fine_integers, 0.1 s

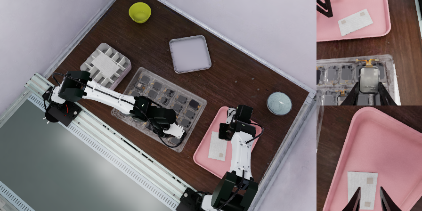R 322 -312 66, 14 6 -99, 47 -88 1, 32. L 186 -122 81, 14 -62 -78, -99 -5 -13, 33. Camera -17 -179 1175, 23 16 -96, 58 -81 0
32216,-31152,6639,-30126,-7626,-2413,3224,18639,-12226,8091,18873,-18770,7964,3348

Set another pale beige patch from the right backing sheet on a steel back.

31399,-32043,3875,-30436,-7745,-999,3234,17762,-12634,6170,19834,-18191,6484,2298
